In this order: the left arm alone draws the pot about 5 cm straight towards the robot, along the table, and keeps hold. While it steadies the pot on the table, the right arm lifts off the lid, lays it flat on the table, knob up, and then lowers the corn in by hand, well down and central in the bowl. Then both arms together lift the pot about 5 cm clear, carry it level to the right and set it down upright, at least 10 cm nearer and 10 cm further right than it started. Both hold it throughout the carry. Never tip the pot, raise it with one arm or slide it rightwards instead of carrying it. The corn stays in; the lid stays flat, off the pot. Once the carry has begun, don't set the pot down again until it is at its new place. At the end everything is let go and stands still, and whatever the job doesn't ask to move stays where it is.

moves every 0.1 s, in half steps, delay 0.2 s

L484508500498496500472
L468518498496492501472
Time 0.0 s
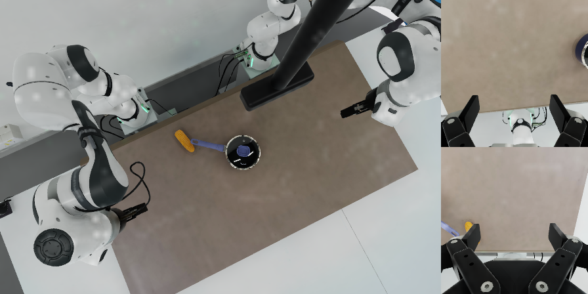C582 R425694218502600501409502458088e382654324 L615692304497600503405498468088e569657405

L432536495490482503472
L398550494484474502488
L363566501477466503500
L339576512473460502500
L328582521471456502500
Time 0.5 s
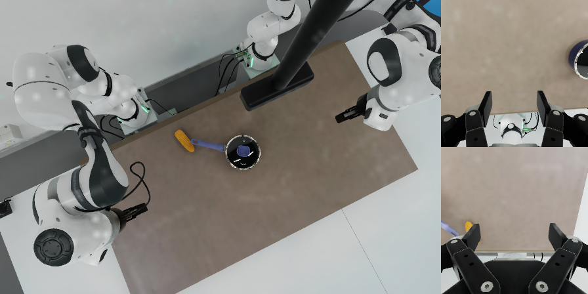C582 R425694218502600501409502458088e382654324 L606699299496600498409495459060e566656410

L327588527469454502500
L331590527469454502500
L335592526469454504500
L339592522469454504500
L344590519469454504500
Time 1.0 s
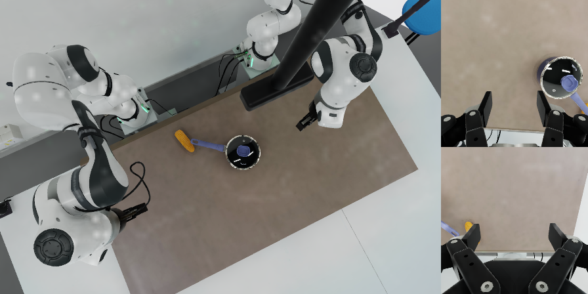C582 R425694218502600501409502458088e382654324 L574714297497598480423485438060e555655428

L346586517469454504500
L348584516469454504500
L351582514469452504500
L353580512469452504500
L357578509469452502500
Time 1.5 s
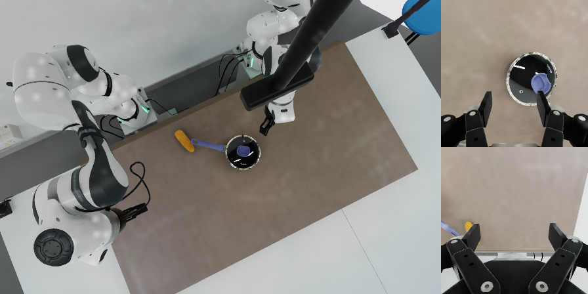C582 R425694218502600501409502458088e382654324 L538734296503592462446469421060e545658438

L364576506469452502500
L371574500470452500500
L376572495470452498500
L386570490470454496500
L393566483471456494500
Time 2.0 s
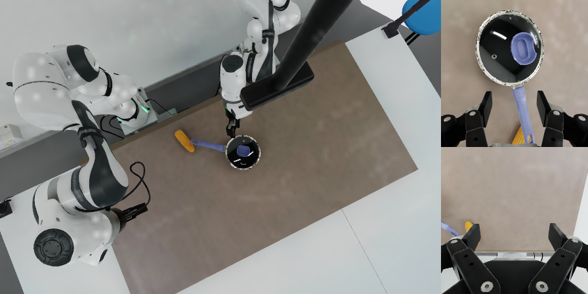C582 R425694218502600501409502458088e382654324 L510749297509587451470456416060e533662438

L423562469473462492500
L449564457475468491500
L482558451479478489500
L501552448485486490500
L510534455489492492500
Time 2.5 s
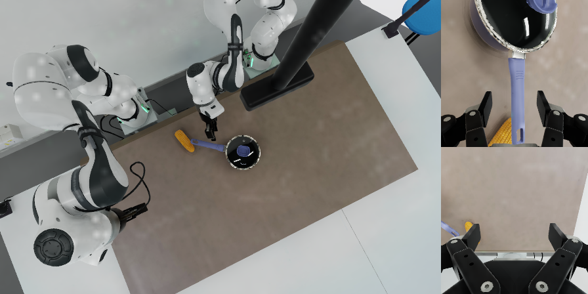C582 R425694218502600501409502458088e382654324 L492766294520581445488446416060e515670433

L509520463491496495500
L506506475491496495500
L500498482491498495500
L496494485491498495500
L496492487491498495500
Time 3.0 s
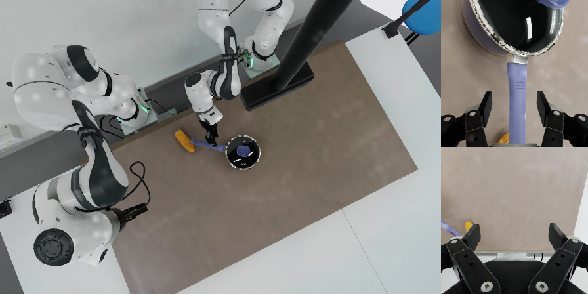C582 R425694218502600501409502458088e382654324 L493771291522580445489446417060e510673429

L498492486491498495500
L500492486491496495500
L502494488493496495500
L503496490493498495500
L503498492494498497500
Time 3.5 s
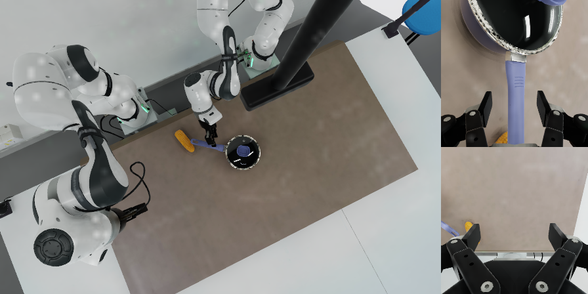C582 R425694218502600501409502458088e382654324 L493770290523579443489444418060e508675429

L503498496
hold
hold
hold
hold
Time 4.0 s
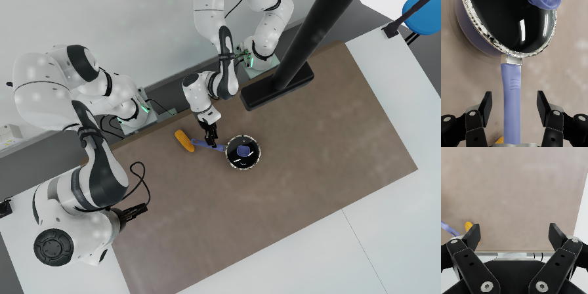C582 R425694218502600501409502458088e382654324 L493770289525577441488442419060e506677430

hold
R509506507500498500500 L503514494
R520512515500496500500 L506530485
R540528530500490500500 L509544477
R559540544500486500500 L510554473
R578554561498482500500 L507546477
R590564577496480499500 L503536480
R597568590496478497500 L497518490
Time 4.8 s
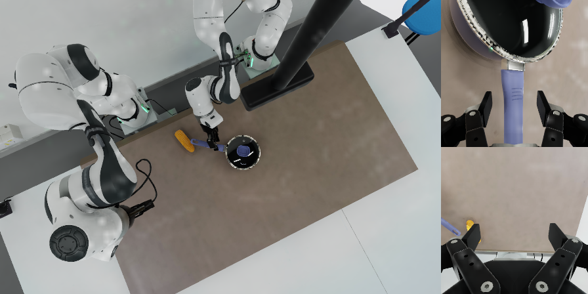C582 R432699221501600503412502452088e382654325 L496777285525577442489442419060e504679426

R598570598496478497500 L493508495
R597570600496478497500 L490500499
R598572598496478497500 L490500501
R598572596496478497500 L490500501
R598572594497478495500 L490500501
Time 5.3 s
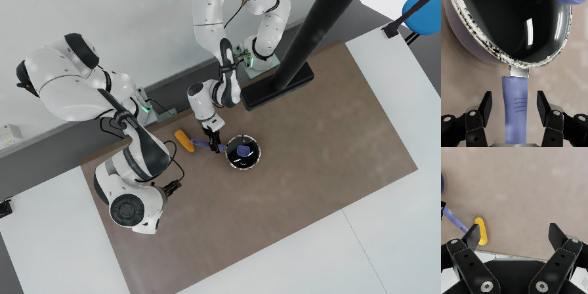C582 R453712236499600502421501439088e383654330 L497779284525578442490442419060e503679422

R598572594499478496500 L492500501502502498460
R598570592499478496500 L496500499502502498460
R599570590499478496500 L500500500502502498460
R603572589499478496500 L502500500502500498460
R607574585501480496500 L501500508502502498470
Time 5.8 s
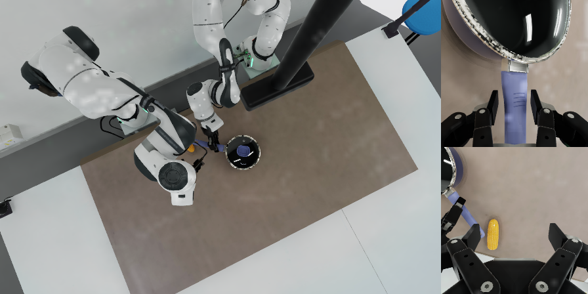C582 R472726252499600501433500426088e385654332 L495779284524577442489442419030e503680422

R610576582502480498500 L498498516502504498470
R612578580502478498500 L492498531502510498470
R613578576502478498500 L488496547502514500490
R611576574500478498500 L481496562500516500490
R610572570498478498500 L478496574502518502490
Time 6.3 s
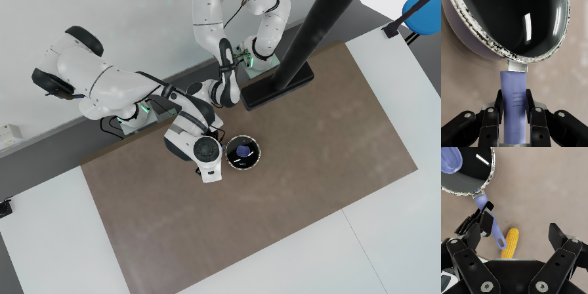C582 R492739269499600501445501416088e391655330 L495779284524577441486443419030e503679424

R603564561498480500500 L476496575501520504490
R598556554496482499500 L478498574501520504490
R587546542496484501500 L484498560503516506490
R580540533496486499500 L489498551503512506490
R569532526496488499500 L493498537505508509490
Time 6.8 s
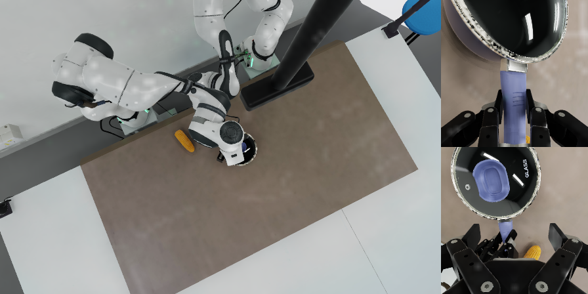C582 R509752283500600502457501410088e400657325 L491779294520576438477442422030e505678431

R560526518498492500500 L494498527505506509490
R547516510498494500500 L495500522505506509490
R538510505 L495504520505504509490
R528504500 L495504520505504509490
R521500497 L495504520505504509490
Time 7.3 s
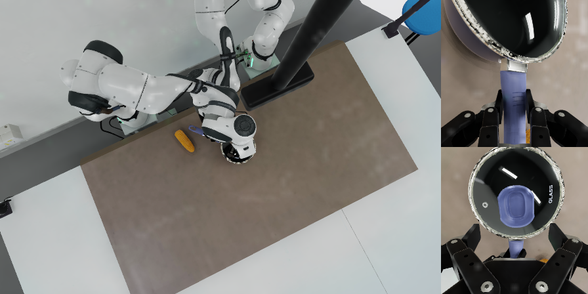C582 R517758289499600503463502407088e407660322 L491779296519576438475442422030e506678433

R517498494 L495504520505504509490
R513498494 L495504520505504509490
R513498496 L495504520505504509490
R508500499 L495504520505504509490
R506502499 L495502520505504507490
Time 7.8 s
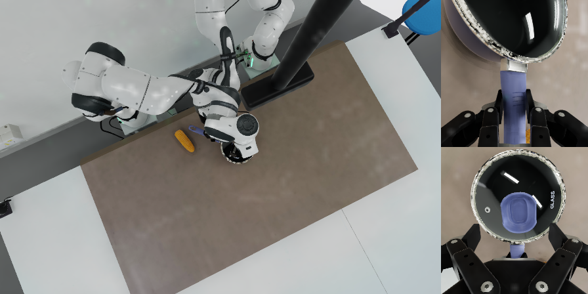C582 R519758288499600501463501407088e408661321 L491779296518576438475442422030e507677433

L496502518505502507490
L494504515
L494504511
L497504506
L499506504
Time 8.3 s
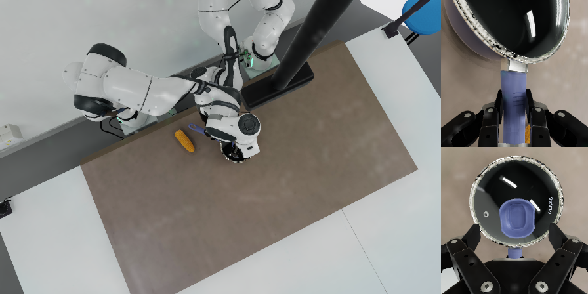C582 R520758288499600501463501407088e409661320 L490779298514578439476443421030e509674433

L502504502
L502504502
L502504502
L502504500
L502504500
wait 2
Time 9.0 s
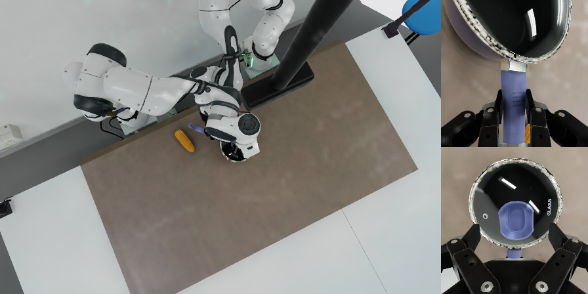C582 R520758288499600501463501407088e409661320 L490779298514578439476443421030e510674432

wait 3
R498514498
R499530496498502500500
R499548492498504500500
R497564492
R497560494500504502500
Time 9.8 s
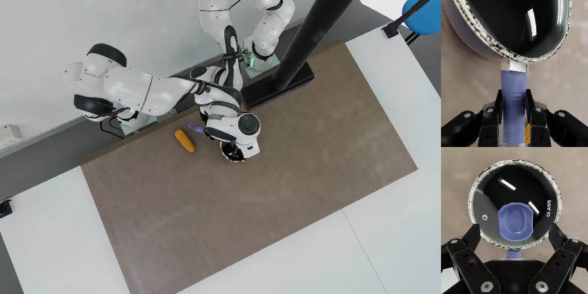C582 R521761288500600500462500408088e410662319 L490779298514578439476443421030e510674432

R495550493
R495532495
R495518495
R494510497
R494508497
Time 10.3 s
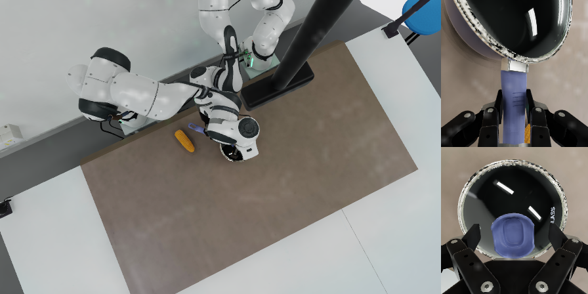C582 R521767287499600500461500408088e411663318 L490779298514578439477443421031e510674433

R494508497
R494508499
R496506499500502500460
R498504502500502500460
R498500502500502500460
R500498502500500500460
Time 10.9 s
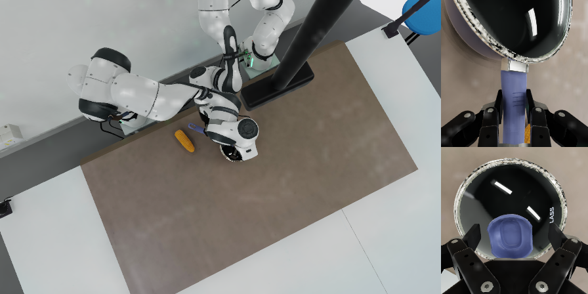C582 R520768286499600500460500408071e412663318 L490779298514578439477443421031e510674433

R497484495500500500460
R495468491500500500460 L504502499
R491444489500500500460
R488422482500500500460
R473420458 L504500499
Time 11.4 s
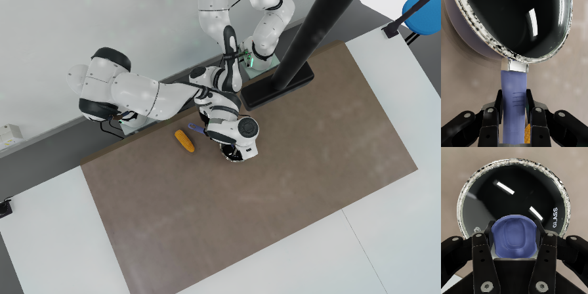C582 R521768287499600500460500408053e411663318 L490779298514578439477443421031e510674433

R462426438 L504500499
R442448411 L504500499
R428464391506496499490 L504500499
R416476377508496499490 L504500499
R410480375508496499490 L504500499
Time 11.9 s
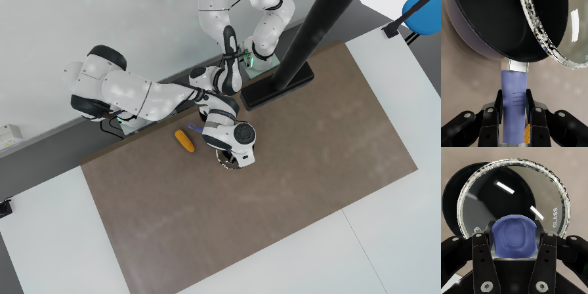C582 R514759273499600497459497409053e407661318 L490779298515578439477443421031e510674433

R408480378508496497490 L504500499
R411478385508496497490 L504500499
R423484403507496495490 L504500499
R435490416507496495490 L504500499
R459516444507496495490 L504500499
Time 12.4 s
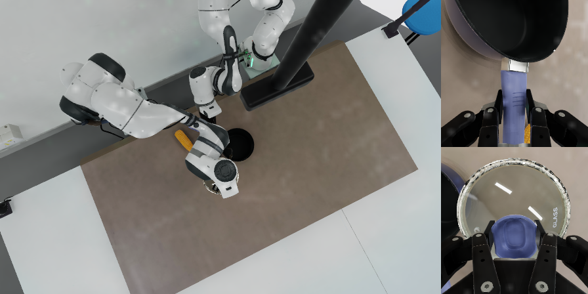C582 R496760245497600498459497409053e404661313 L490779298515578439477443421031e510674433

R477542464507496493490 L504500499
R496578487507496493490 L504500499
R508604501507496493490 L504500499
R513606506507496495490 L504500499
R513598506507496495490 L504500499
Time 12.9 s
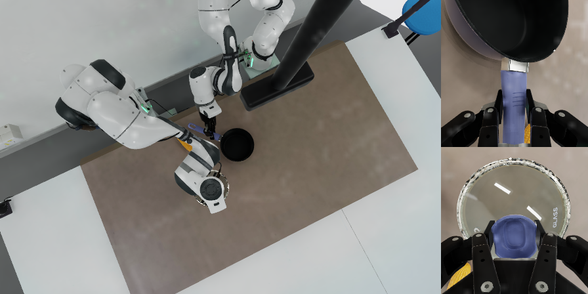C582 R488772236498600498459497409053e404663309 L490779298515578439477443421031e510674433

R512570502505496497490 L504500499
R510546499 L504500499
R508526497 L504500499
R508516497 L504500499
R506512497 L504500499
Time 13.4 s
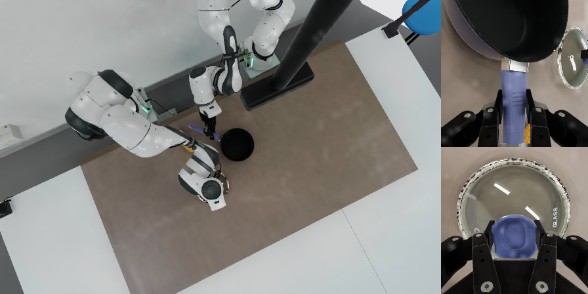C582 R489786237498600500459500409053e407666305 L490779298515578439477443421031e510674433

R506510497 L504500499
R506506497 L504500499
R506500497 L504500499
R506498497 L504500499
R506498497 L504500499
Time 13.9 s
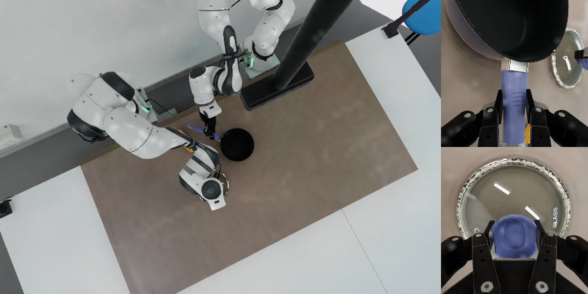C582 R489788237499600501459500409053e408667304 L490779298515578439477443421031e510674433

R506498497 L504500499
R506498497 L504500499
R506498497500498498526 L504500499
R506498499500498498526 L504500499
R506480499500498498526 L504500499
R504462499500498500520 L504500499
R497434508502500500507 L504500499
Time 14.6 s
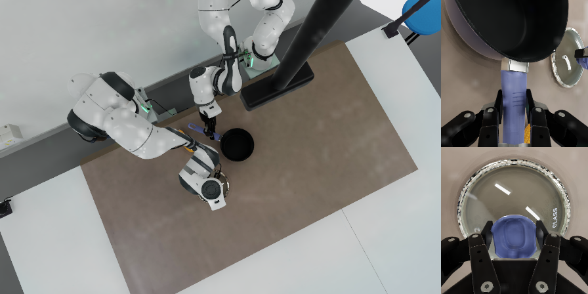C582 R489788236500600500460500408072e408667304 L490779298515578439477443421031e510674433

R489412519 L504500499
R469418548508508503500 L504500499
R454432572511516506500 L504500499
R430462612517528506500 L504500499
R412488643521536509500 L504500499
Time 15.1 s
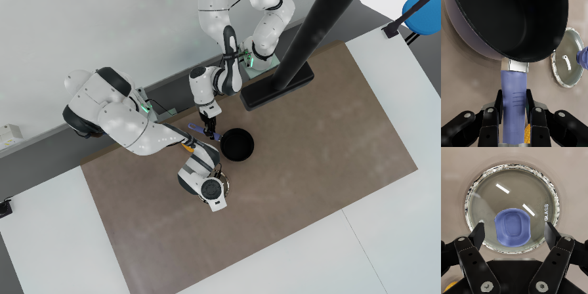C582 R489777237498600499459499409079e404664308 L490779298515578439477443421031e510674433

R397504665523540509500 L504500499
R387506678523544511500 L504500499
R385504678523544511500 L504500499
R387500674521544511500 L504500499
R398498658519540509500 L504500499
